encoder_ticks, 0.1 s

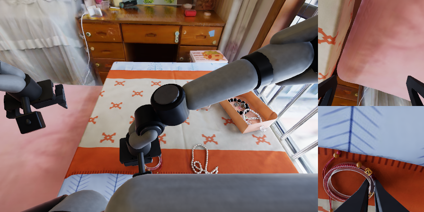R joints -80 17 -93 -123 -24 2 -71, 241 108 12, 0 -1 -100, -18 98 -1, 7. L joints 59 91 96 -111 14 -65 -99, 361 400 106, 23 10 -97, -43 90 -1, 89. Torso joints 455. Base. Camera 65 61 438, 69 -1 -73, -1 -100 0
1136,2242,988,644,1778,2070,1240,7,2722,3080,3137,788,2211,1305,917,89,455,0,0,2048

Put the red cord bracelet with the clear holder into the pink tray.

1136,2242,988,644,1778,2070,1240,0,2722,3080,3137,788,2211,1305,917,89,455,0,0,2048
